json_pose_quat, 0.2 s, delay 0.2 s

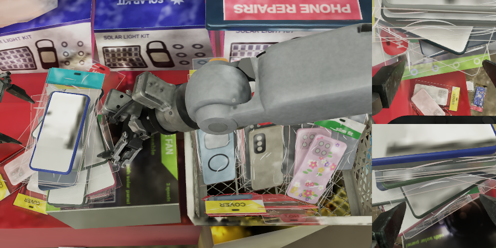R 426 162 428, 23 67 -71, 95 -32 1, 88. L 486 311 426, -16 -49 -86, -95 31 0, 88. Camera 117 62 1123, 39 -8 -92, -21 -98 0
{"right": {"position": [0.426, 0.162, 0.428], "rotation": [0.220, -0.750, -0.540, -0.312], "gripper": 0.088}, "left": {"position": [0.486, 0.311, 0.426], "rotation": [0.217, 0.564, -0.781, 0.158], "gripper": 0.088}}

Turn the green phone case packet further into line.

{"right": {"position": [0.435, 0.173, 0.428], "rotation": [0.238, -0.721, -0.578, -0.299]}, "left": {"position": [0.462, 0.295, 0.427], "rotation": [0.153, 0.612, -0.766, 0.125]}}
